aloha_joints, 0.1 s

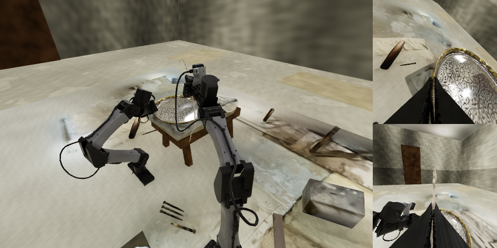R joints 59 102 117 -2 -15 3, 231 167 561, 26 94 22, 96 -27 0, 2. L joints 8 36 60 -54 -27 -43, 189 415 323, 70 55 -45, 71 -57 42, 7. Camera -287 -409 847, 55 62 -56, 74 -67 0
[0.134, 0.621, 1.042, -0.946, -0.472, -0.753, 0.08, 1.030, 1.783, 2.042, -0.029, -0.263, 0.059, 0.02]

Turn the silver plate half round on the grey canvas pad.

[0.427, 0.628, 1.032, -0.815, -0.071, -0.541, 0.00, 1.030, 1.783, 2.043, -0.029, -0.263, 0.059, 0.00]
